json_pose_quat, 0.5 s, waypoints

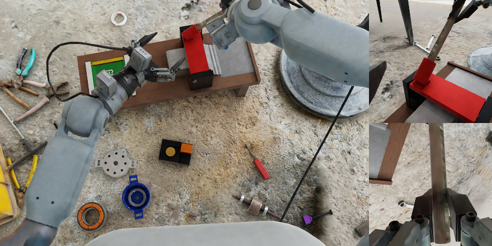R 682 -138 334, 61 8 -79, 63 55 54, 15. L 582 15 346, 70 -70 -17, -71 -71 0, 101. Camera 104 7 1197, 29 -2 -96, -5 -100 0
{"right": {"position": [0.682, -0.138, 0.334], "rotation": [0.267, 0.436, 0.839, 0.184], "gripper": 0.015}, "left": {"position": [0.582, 0.015, 0.346], "rotation": [0.247, 0.708, -0.291, 0.594], "gripper": 0.101}}

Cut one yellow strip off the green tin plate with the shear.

{"right": {"position": [0.681, -0.128, 0.326], "rotation": [0.268, 0.436, 0.839, 0.184], "gripper": 0.000}, "left": {"position": [0.582, 0.015, 0.347]}}
